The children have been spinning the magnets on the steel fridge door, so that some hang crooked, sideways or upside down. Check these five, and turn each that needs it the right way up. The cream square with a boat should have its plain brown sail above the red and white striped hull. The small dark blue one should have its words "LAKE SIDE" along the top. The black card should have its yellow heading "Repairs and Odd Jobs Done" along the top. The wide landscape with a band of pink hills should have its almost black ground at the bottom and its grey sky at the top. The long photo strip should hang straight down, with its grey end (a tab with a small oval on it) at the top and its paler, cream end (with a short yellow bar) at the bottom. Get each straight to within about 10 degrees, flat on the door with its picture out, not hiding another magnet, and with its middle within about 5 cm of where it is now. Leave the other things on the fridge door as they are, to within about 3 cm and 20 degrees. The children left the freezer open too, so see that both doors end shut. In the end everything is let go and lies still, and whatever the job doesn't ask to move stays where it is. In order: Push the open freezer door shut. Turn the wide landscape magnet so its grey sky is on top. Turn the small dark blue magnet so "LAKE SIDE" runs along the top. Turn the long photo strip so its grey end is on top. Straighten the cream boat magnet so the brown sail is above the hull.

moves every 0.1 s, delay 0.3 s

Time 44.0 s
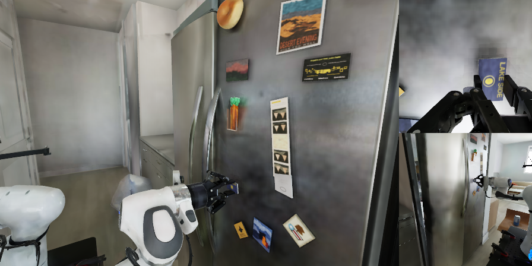C509 R533566401586502551500400504032e396584301

R507498501504502499490
R509498502504502499490
R510498503504502499490
R512498504504502499490
R513498504504502499490
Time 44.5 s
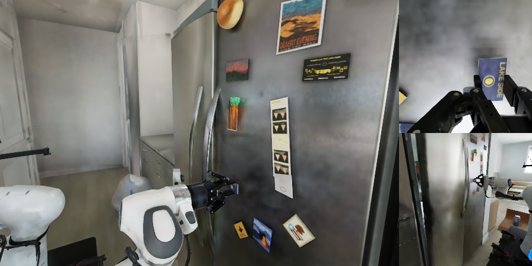C509 R533566401586502551502400501032e396584301

R514498504504502499490
R514498504504502499490
R513497503504502499490
R511497501503502499490
R510497500503502498490
R510497500503502498490
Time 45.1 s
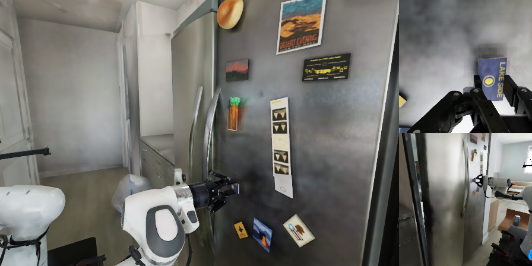C509 R534567402586503551503400501032e398584302

R509497500503502498490
R508496501504502499490
R506496501503502499490
R503495500503501499490
R502495500503501500490
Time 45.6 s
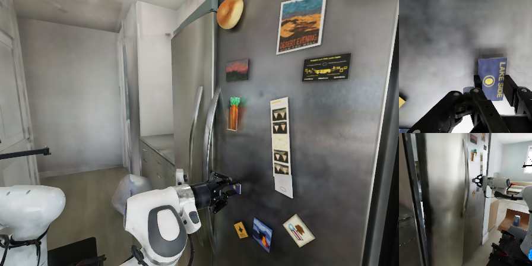C509 R536567402586502550502400500032e399585302

R502495500503501500490
R502495500503501500490
R502495500503500500490
R501495499503500500540
R500495499503500500540
R490495493506500502540
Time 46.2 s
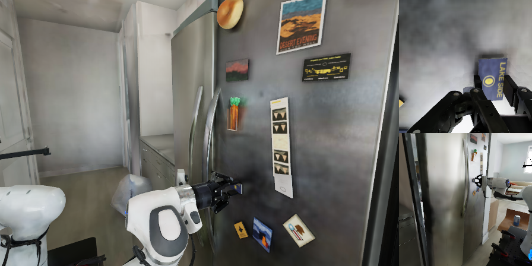C509 R536567403587501550501400500032e399586303

R480498487509500504540
R472498480514499507539
R466495473518499510530
R470489469521498512522
R476484469522498513513
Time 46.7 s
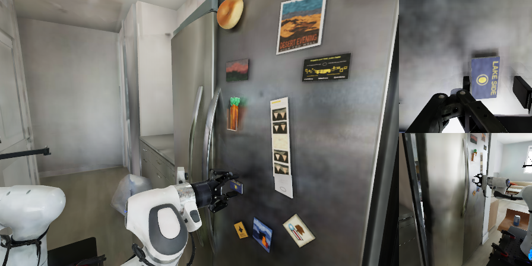C509 R536565402587500549502400496061e398586302

R487479473522497512500
R495477477521497512500
R501477481520496512500
R506477482519496512500
R508477481518496512500e501477497
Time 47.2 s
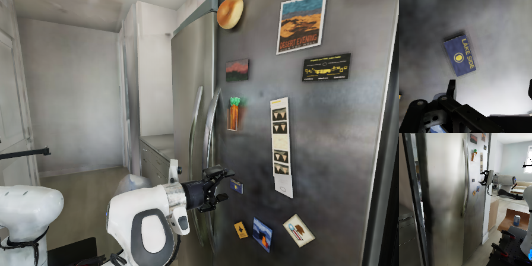C509 R531558389587499549517407468088e389586300

R511477482517496512500e502471497
R512476484516496512500
R513475485515497512500
R514474485514497512500
R514473484514497512500
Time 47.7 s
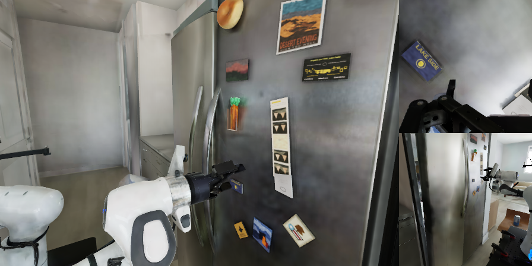C509 R534548381586498551532425443088e390584299

R514473484513498511500
R515473483513498511500
R516473483513498511500e500443500
R517473484513498512500e502447501
R522475487512499512500
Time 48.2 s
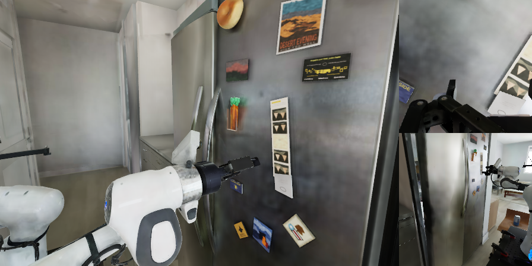C509 R539538373585498553544448427088e392577299

R525475490512500512500
R529480499511500511500e517452509
R530487505510500511500e518451511
R528490508508501510500
R520493505503502507500
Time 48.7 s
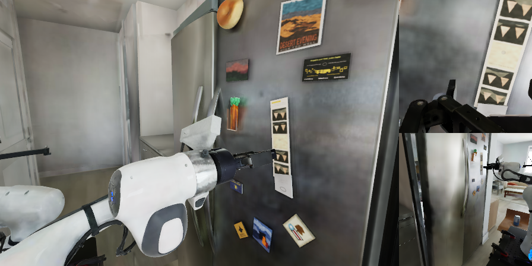C509 R546528368583496556553474419088e395569300

R517496503500503505500
R515499501499503503500e503456508
R514500501498503503500e502456508
R514501502496504502500
R514500502495504501500
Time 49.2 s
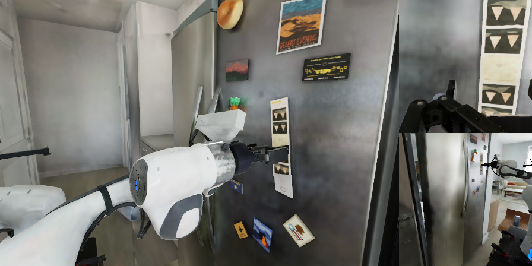C509 R552526371582497558557487419088e400564302

R514500501495504501500
R514500500496504501500
R511500498496504501500e501467508
R509499497495504500500e499468507
R507499496494504500500
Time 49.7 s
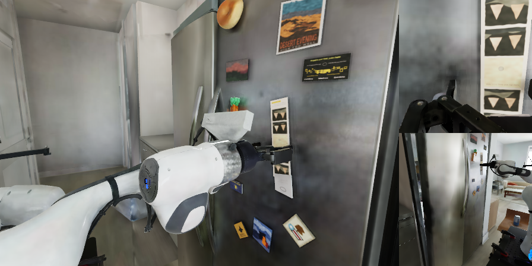C509 R556526373581497558558491419088e403559304

R505499495494504500500
R505500495494504500500
R505501495494504500500
R503500497494503500500
R501498500494502500500
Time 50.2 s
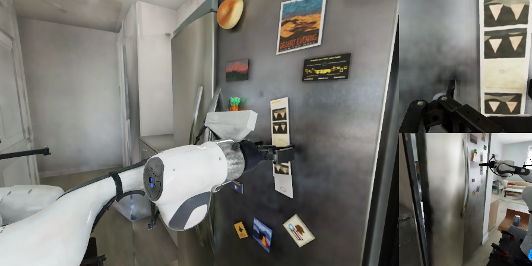C509 R557525374581497558558492419088e404557305

R499496502495501500500
R498497503496501500500
R498499502
R498501502
R498501502
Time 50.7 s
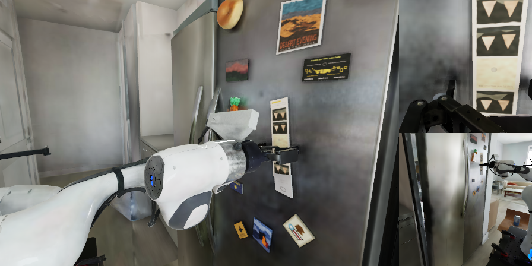C509 R558526372583499556555489417088e403553306

R498501502
R498501501
R498501501
R498500501
R498499501
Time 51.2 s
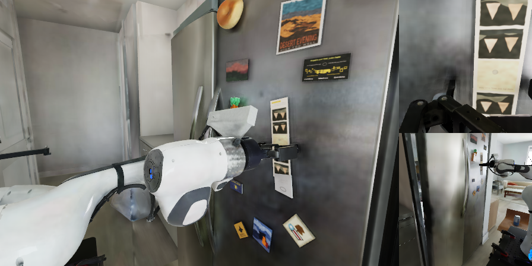C509 R558525372584501555554486417088e403550306

R498499501
hold
hold
hold
hold
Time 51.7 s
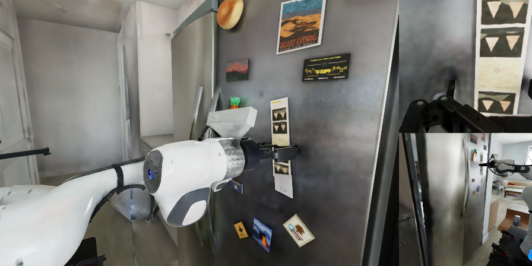C509 R558526373584501555555487417088e403550306

R501499498500499499460
R503499495499499499460
R504499493499499498460
R505499493498499498460
R500500500500500500500
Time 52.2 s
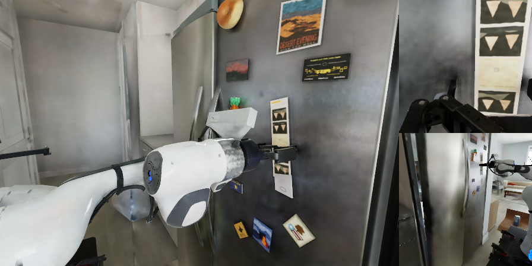C509 R558526372584500555555489417076e402551306

R500500500500500500509
R500500502500500500514
R500500502500500500514
R500500501499500500507
R500500501497499500460
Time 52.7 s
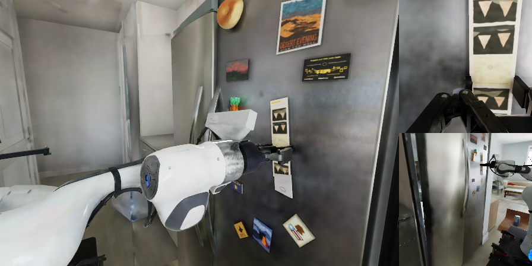C509 R557526371584499555554490417056e402552305

R500500500495499499460
R500501500495499499460
R500501500495499499460
R501501501496499499460
R501501501496499499460
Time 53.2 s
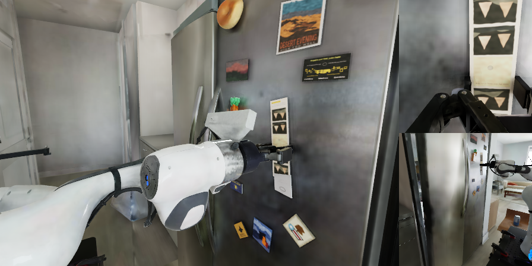C509 R557526371584499555554490417053e402552305

R501501500496499499460
R501501500496499500490
hold
hold
hold
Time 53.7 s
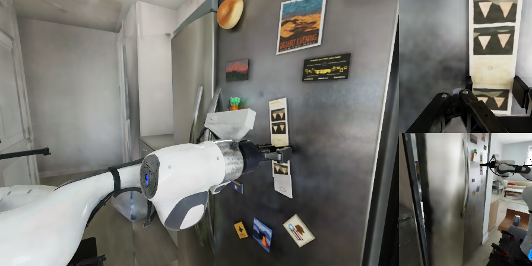C509 R557526371583500555555487417052e402552305

hold
hold
hold
R495500498
R491500495
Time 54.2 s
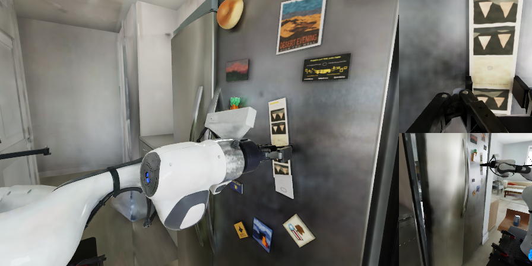C509 R557526371583501556555486418052e401553305

R488500494
R488500494495500496490
R489500495489500492490
R490500496478500484490
R492500499470499478490
R494499501465499475490
R496499501463499473490e501516497
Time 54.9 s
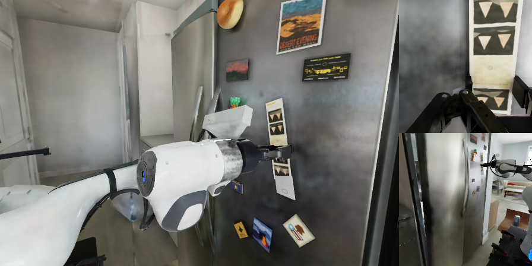C509 R556526369583502555554473420052e400555304

R497498500461499472490e502514498
R499497500460499472490
R499496501460499472490
R500495501460499471490
R501495502460499471490
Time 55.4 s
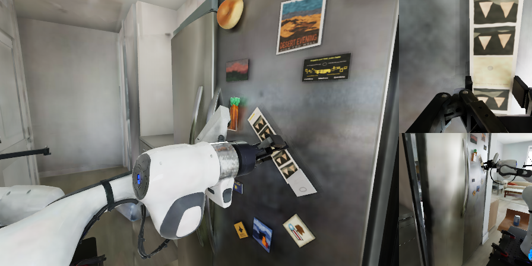C509 R554527369583502555537423448052e400560303

R501496503460498471490e506510501
R502496505460498471490e506506502
R502495505460498471490
R502494506460498471490
R501494506460499471490e505503502
